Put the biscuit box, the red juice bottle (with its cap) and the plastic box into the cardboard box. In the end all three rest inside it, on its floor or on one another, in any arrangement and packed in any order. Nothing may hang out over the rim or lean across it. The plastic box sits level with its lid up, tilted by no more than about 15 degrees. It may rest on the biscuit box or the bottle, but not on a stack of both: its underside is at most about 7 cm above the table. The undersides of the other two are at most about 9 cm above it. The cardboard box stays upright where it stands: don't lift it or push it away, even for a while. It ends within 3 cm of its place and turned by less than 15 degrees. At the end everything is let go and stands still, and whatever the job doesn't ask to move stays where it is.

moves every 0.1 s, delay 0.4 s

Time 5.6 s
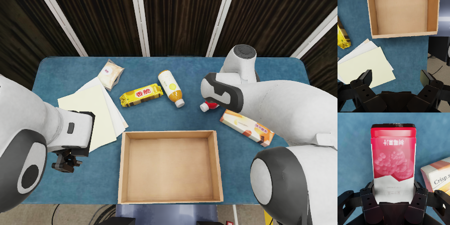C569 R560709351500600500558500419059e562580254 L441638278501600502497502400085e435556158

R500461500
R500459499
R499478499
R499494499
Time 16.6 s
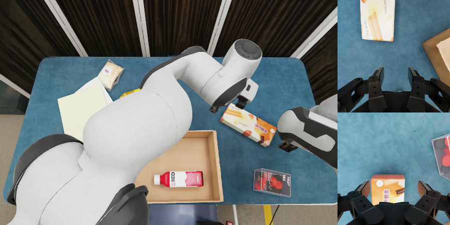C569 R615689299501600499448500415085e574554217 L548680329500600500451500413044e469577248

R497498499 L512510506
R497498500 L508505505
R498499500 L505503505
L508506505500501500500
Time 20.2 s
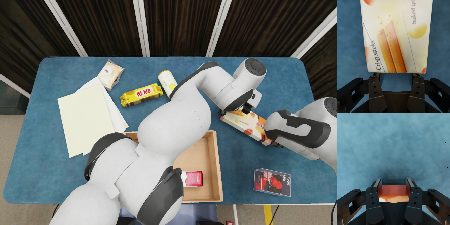C569 R616706304500600500446500416044e578562232 L564706337499600501446500416044e483606257

R497501504 L506501496
R497500503 L506499496
R497500503 L506500496
R497500503 L506500496
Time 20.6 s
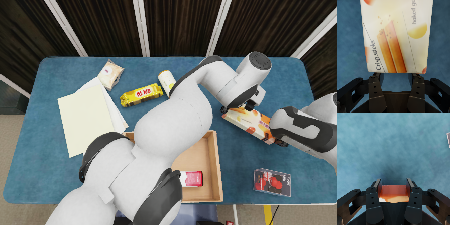C569 R616700303500600500446500416044e576559227 L563700337498600501447500415044e482602256

R497500503 L506500496
R497500503 L506500496
R497500503 L506500496
R497500503 L506500496
R497500503 L506500496
R497500503 L506500496
R497500503 L506500496
R492488501500498500500 L499489492499499498500
R487477500 L492477489
R481468498500497500500 L485469485499497499500
R480470496500496500500 L484470484499496499500
R480476496500496500500 L483477482499496499500
R478477496500496500500 L482478483499496498500
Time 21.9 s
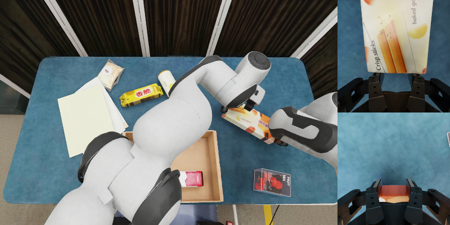C569 R615698303500600500447500415044e576558226 L562698336499600501447500415044e481599255

R476477496500496500500 L479478482500496498500
R475479495500496500500 L479480481500496498500
R474483495500495500500 L478484480500496499500
R473485495500495500500 L477486480499495499500
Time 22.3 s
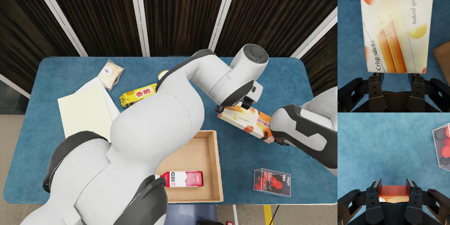C569 R608686302500600500452500412044e571553216 L553686332499600500452499412044e474585251

R472487495500495500500 L476488480499495499500
R471488495500495500500 L475490480500495498500
R471491495500495499500 L475492479500495498500
R470493495500495499500 L475494479500495498500
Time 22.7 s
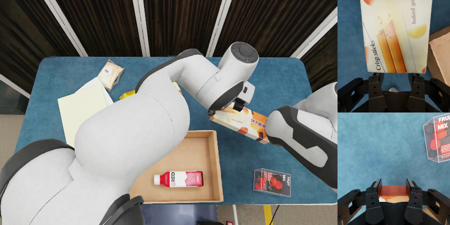C569 R598678300500600500458500409044e568550207 L542678326498600500458500409044e467572244

R470496494500495500500 L475496479500495499500
R470497495500494500500 L475497479500494499500
R469498495500494501500 L474499479500494498500
R468498495500495501500 L474499480500495498500
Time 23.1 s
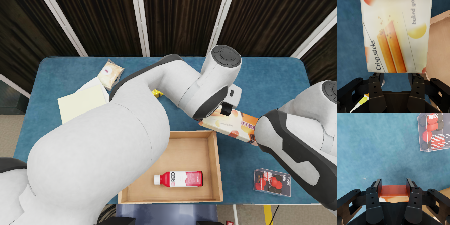C569 R588674297501600500465500406044e565548200 L530674319499600500465499406044e460563235

R468499494500495501500 L474500480500495498500
R469499494500495500500 L475499480500495499500
R468499495501495500500 L475499480501495499500
R468499495501494500500 L475499480501495499500
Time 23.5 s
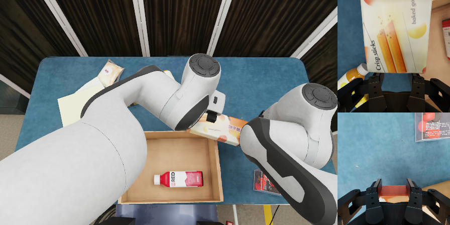C569 R578673295501600500472500404044e563548196 L518673312499600499472499404044e455557228

R468499495500494500500 L474500480500494499500
R467500495500495501500 L474500480500494499500
R467500495500495501500 L475500481501495498500
R467500494501494500500 L475500481501495498500
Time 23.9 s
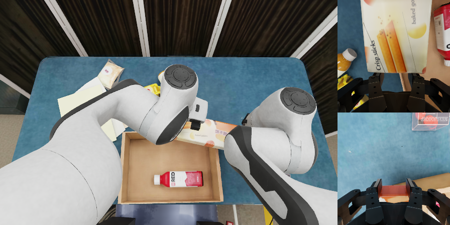C569 R565673292501600500481500402044e561548192 L504673304499600500481499402044e449552217

R467503495501494500500 L475504481501495499500
R467506495500495501500 L475506482500495499500
R469512495500495501500 L478512483500495499500
R470517497500495500500 L479515483501495499500
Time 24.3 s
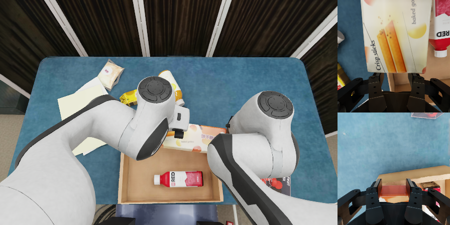C569 R553673290501600500489500401044e560548190 L491673296499600500489499401044e445549207

R474524498501496500500 L482522487501496499500
R477528498500497500500 L486527488501497499500
R484532499 L493532493
R488534500501498500500 L497535496501499499500
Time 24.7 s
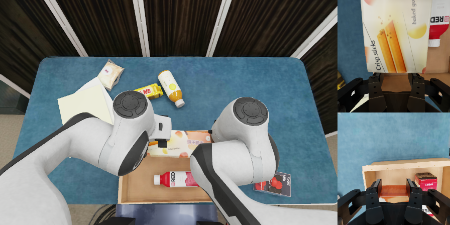C569 R542676287501600499497499400044e559548190 L480676290499600499497499400044e442548200

R493535502 L502535500
R495535502 L504534501
R496521502 L505520502
R496517503 L505517502
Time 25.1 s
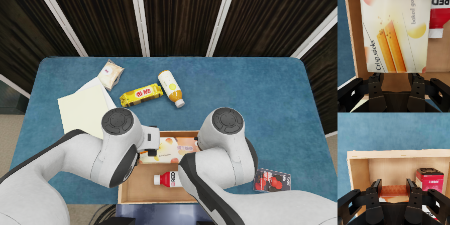C569 R534689285501600499501499400044e556549201 L472689284499600499502499400044e442549203

R496515503 L505516502
R496521502 L505521501
R496515502 L505514501
R496508503 L504507502
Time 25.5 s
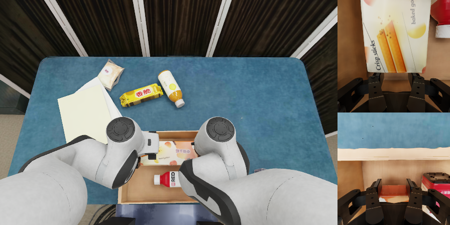C569 R533701285501600500502500400044e556552214 L471700284500600499502499400044e445551216

R496507502 L504507501
R496510501 L505510501
R496508502 L505508501
R498503503 L503502502
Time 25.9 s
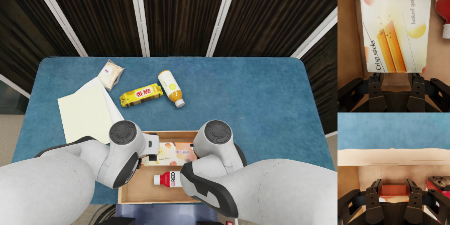C569 R533707285501600500502500400044e555554221 L471707284500600499502499400044e446553222

R500502502 L501501501
R503502502 L498501500
R506501501 L495501500
R508501501 L493500500
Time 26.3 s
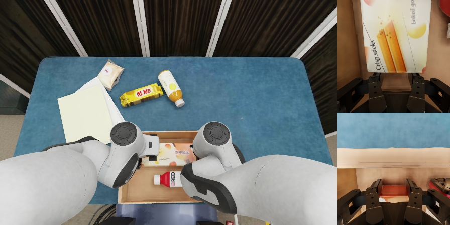C569 R533710285501600500502500400044e555555223 L471710284500600499502499400044e446555225

R506501500 L495500500
R502500500
hold
hold
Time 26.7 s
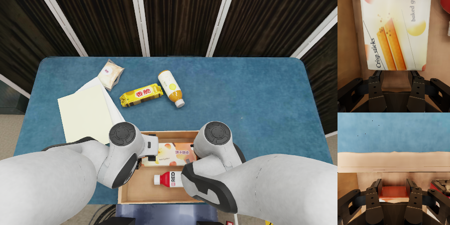C569 R534710286501600500502500400044e555556223 L470710284500600500502500400044e446555225

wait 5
R501483500 L500485500
R501467500 L500471500
R500447499 L500453500
R499442498 L499448499
R505449495498501501500 L498449499
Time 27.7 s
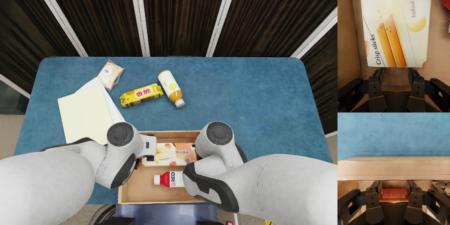C569 R535709286501600501502501400044e556555221 L469710284500600500502500400044e445554223

R512458493 L496452499
R521473491498502501540 L487465499
R527482489498502500540 L479475500
R532492485497502500538 L470488500
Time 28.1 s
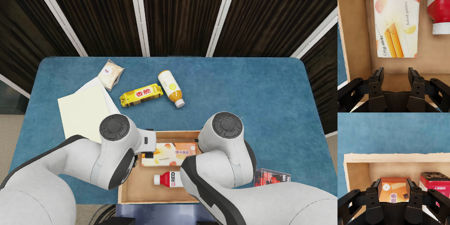C569 R536689286501600501502501400044e556549202 L470691284500600501502501400044e442549205

R532496486497503501530 L468494500
R533499486497503501521 L467497499
R533500486498503500513 L467497499
R533500486498503500505 L467496500
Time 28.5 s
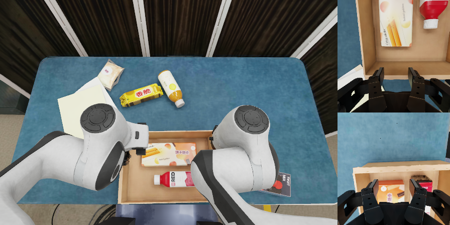C569 R543678283500600499499499400056e558548188 L465678284500600500502500400044e439548191

R533500486498502500500 L468496500
R533499486497502500500 L481498500
R534500486497503500500 L494500499
R533501486497503500500
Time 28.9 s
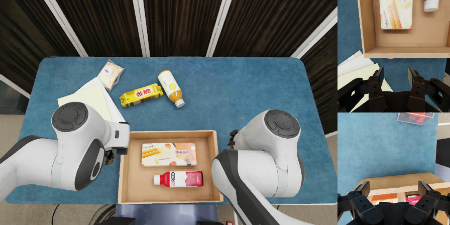C569 R558678277499600494494494400085e560548182 L451676284500600500502500400044e437548186

R534502486498503500500
R533503486498503500500
R532504486497502500500
R532507487497502500500
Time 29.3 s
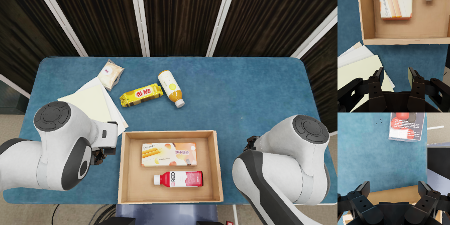C569 R570678272499600491490491401085e560548180 L444675284501600500502500400044e436548184

R532509488497503500500
R520506494
R517506495
R515507495499501500500
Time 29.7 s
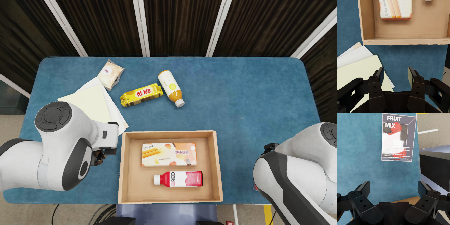C569 R586679265498599488485487402085e561548179 L445675284500600500502500400044e436548184

R520510492
R514507496
R508505499499500500500
R507506498
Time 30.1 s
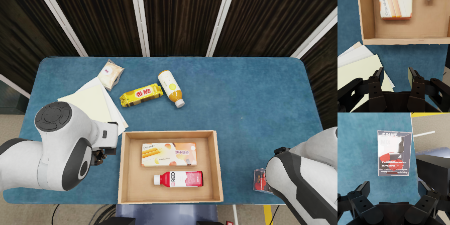C569 R593681263497599486483486402085e562548182 L444675284500600500502500400044e436548184

R509508497499501500500
R509506498
R507505498
R506505498499500500500
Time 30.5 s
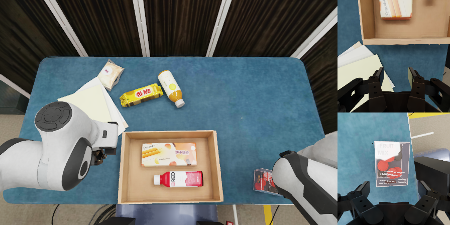C569 R599684260497599484482484403085e564548185 L444675284500600500502500400044e436548184

R506506498
R506505499499501499500
R505503500
R503501500
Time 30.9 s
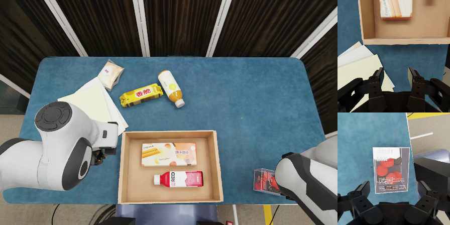C569 R602687259497599484481484403085e565548188 L444675284500600500502500400044e436548185

hold
hold
hold
hold
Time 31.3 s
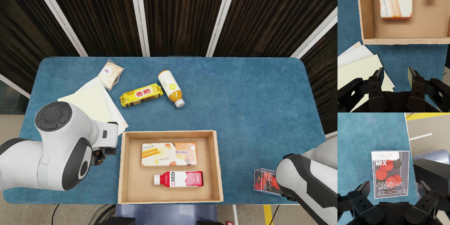C569 R604688258497599483480483404085e566548190 L444675284500600500502500400044e436548185

R502508501
R503516501
R502522501
R501521501
R500515501
R500513501
R499508499
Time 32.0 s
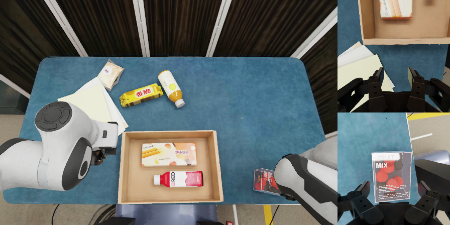C569 R604692258497598483479483404085e567548194 L444675284500600500502500400044e436548185

R498506498
R498502497
R498500496
R499502497505500500500
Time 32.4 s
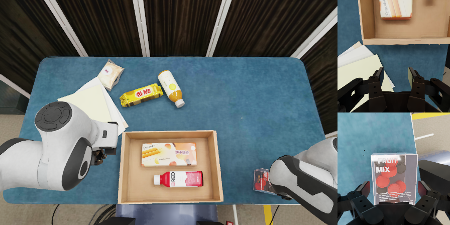C569 R605698258497598483479483404085e570549200 L444675284500600500502500400044e436548185

R499504498510500499500
R499508498512500498500
R498510497511500498500
R499511500507500499500
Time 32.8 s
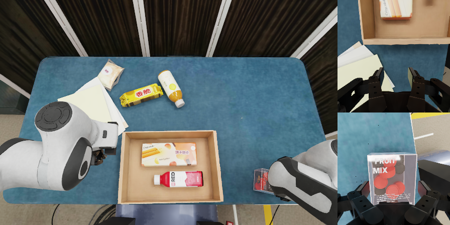C569 R605699257497599484479483404085e570549201 L444675284500600500502500400044e436548185

R499514500503500500500
R500512502
R500509503
R500502501501500500460
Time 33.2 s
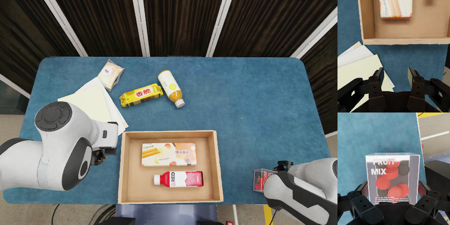C569 R604702257500600497479497402085e570549199 L444675284500600500502500400044e436548185

R500499500501499500460
R500498500500499500460
R499500500500500500460
R500500500500500500460
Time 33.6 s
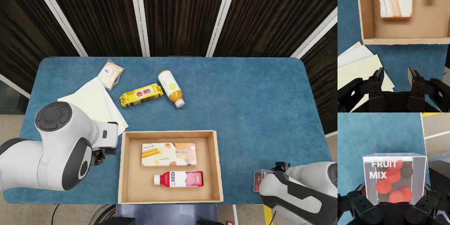C569 R604707257500600499479499402083e572550205 L444675284500600500502500400044e436548185

R500500500500500500460
R500486500
R500473500
R500462500
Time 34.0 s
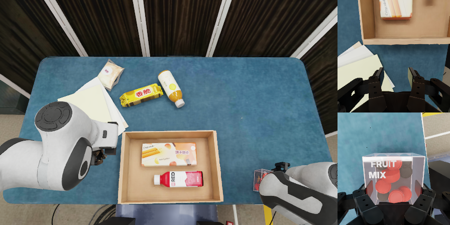C569 R604706257500600500480500402074e572550204 L444675284500600500502500400044e436548185

R500463498
R499480498
R499494499
R500503499
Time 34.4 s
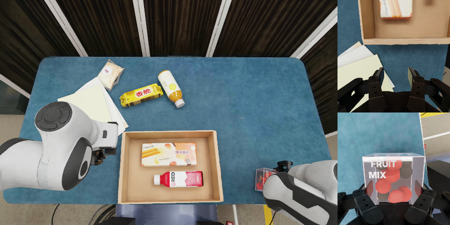C569 R605699258500600500480500402074e570549197 L444675284500600500502500400044e436548185

hold
hold
hold
R492487502
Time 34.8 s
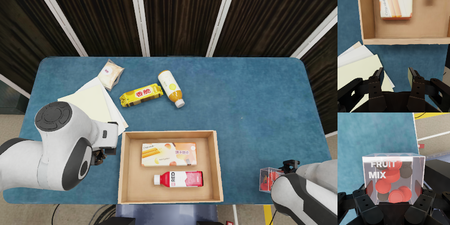C569 R604692257500600500480500402074e565548185 L444675284500600500502500400044e436548185

R485477504
R477470506500498500490
R475473506
R473478507500498500490
R471479508
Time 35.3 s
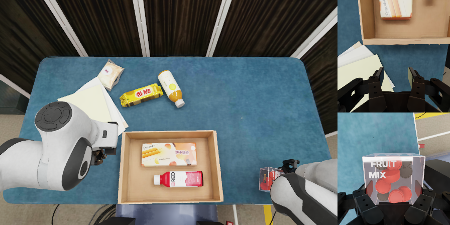C569 R603690258500600500480500402074e564548183 L444675284500600500502500400044e436548185

R469481509500498501490
R468483509
R467486510500498501490
R466489510500498500490
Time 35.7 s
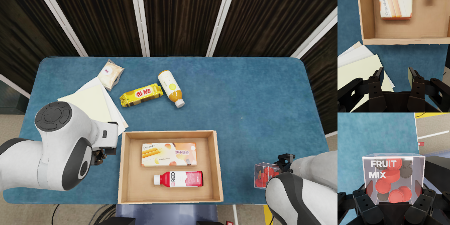C569 R593679261501600500483500402074e559550169 L444675284500600500502500400044e436548185

R464492510499498500490
R465493510499498501490
R465495511500497501490
R465498511
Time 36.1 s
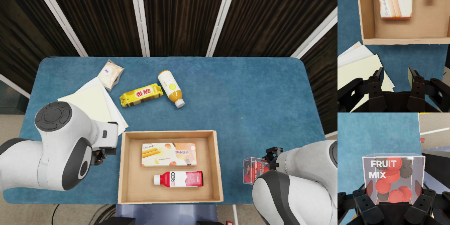C569 R580673265501600500486501401074e557552163 L444675284500600500502500400044e436548185

R464500511500498501490
R464500511500498501490
R465500512499498501490
R464501511499497500490
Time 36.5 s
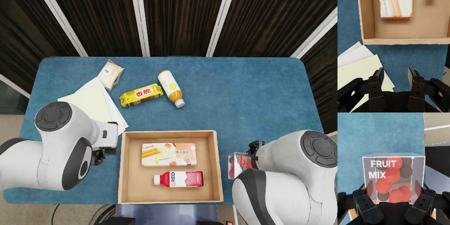C569 R566670268501600500489500401074e558552163 L444675284500600500502500400044e436548185

R463501512
R464500511500498501490
R465500511500498501490
R465501512500498501490
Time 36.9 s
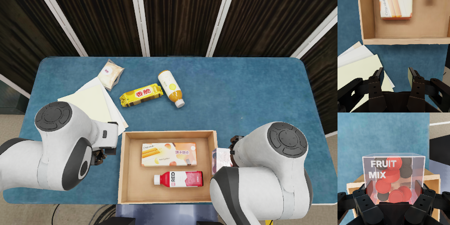C569 R552670272501600500493500400074e559551168 L444675284500600500502500400044e436548185

R464501512500497500490
R464501511
R465502511500498500490
R466505511500498501490
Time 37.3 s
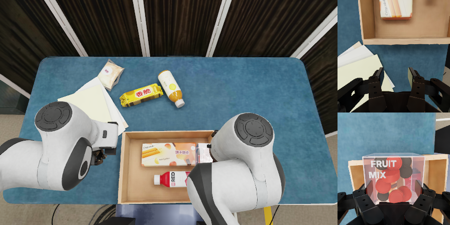C569 R538670277500600500496500400074e558549175 L444675284500600500502500400044e436548185

R469515510500498501490
R473522509499498500490
R482530506
R489530505
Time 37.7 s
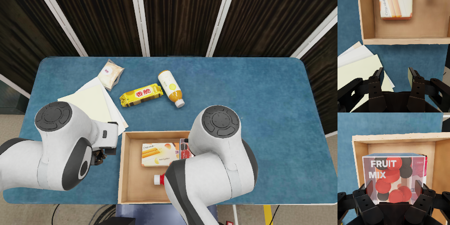C569 R523670281501600500500500400074e556548183 L444675284500600500502500400044e436548185

R496521503
R499517501
R500515500
R500517500
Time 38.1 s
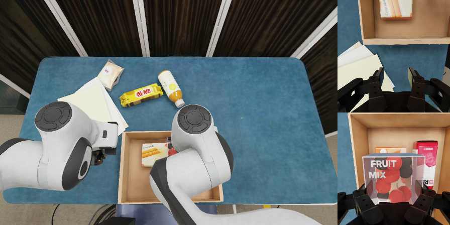C569 R514680283500600499502499400074e554548196 L444675284500600500502500400044e436548185

R500515501
R500508501
R499507500
R499507500
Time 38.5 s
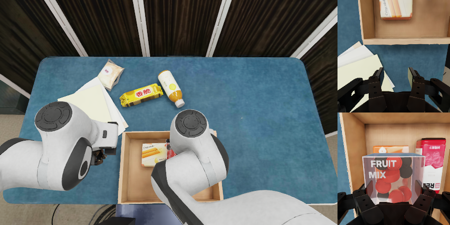C569 R513687283500600499502499400074e553549203 L444675284500600500502500400044e436548185

R499509500
R500509501
R500507501
R500505501501500500514
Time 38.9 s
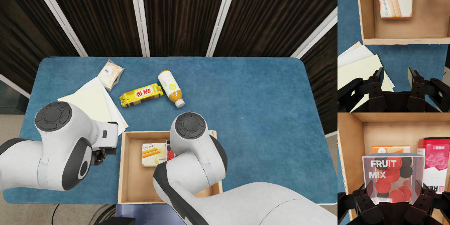C569 R513690284500600499502499400074e552550206 L444675284500600500502500400044e436548185

R500503500501500500511
R500502500500500500511
R500502500500500500505
hold
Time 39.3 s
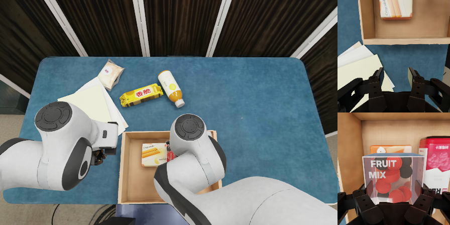C569 R513693284500600499502499400074e552551209 L444675284500600500502500400044e436548185

hold
hold
hold
hold
